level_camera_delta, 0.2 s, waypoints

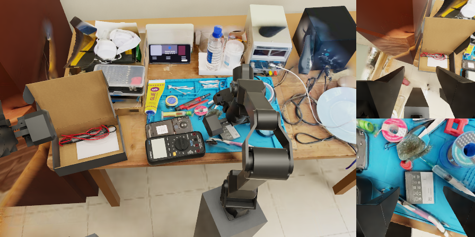R 162 822 501, -8 98 18, 92 0 38, 75. L -346 546 309, -22 79 57, 93 0 37, 55. Camera 859, 0 84 54, 100 0 0

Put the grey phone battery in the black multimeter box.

R500512500500500500499 L500500500500500500501
